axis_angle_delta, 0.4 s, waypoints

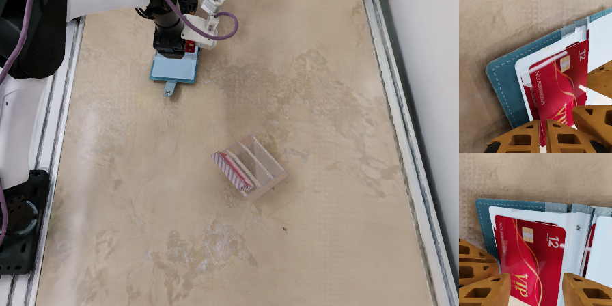R 281 108 32, 3 31 -95, -12 -94 -31, 35. L 281 159 23, -20 -62 -76, -24 -72 65, 0. Camera 382 -537 753, 2 44 -90, 100 -3 1

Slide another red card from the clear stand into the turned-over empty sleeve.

right position: -0.1 -0.3 -0.1; rotation: -0.88 0.44 -0.18 0.8; gripper: 3.5
left position: 0.2 0.0 0.6; rotation: -0.79 0.42 0.44 1.5
